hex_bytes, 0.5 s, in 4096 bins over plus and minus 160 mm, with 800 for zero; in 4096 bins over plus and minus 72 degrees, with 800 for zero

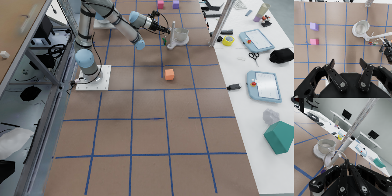R 164 802 1050, 88 47 7, 34 -51 -79, 4. L 67 607 1375, 12 99 -1, 5 -2 -100, 88. Camera 998, -1 87 49, 100 1 0

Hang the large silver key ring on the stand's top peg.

80481353C8027FC8005CE800800800800800800000
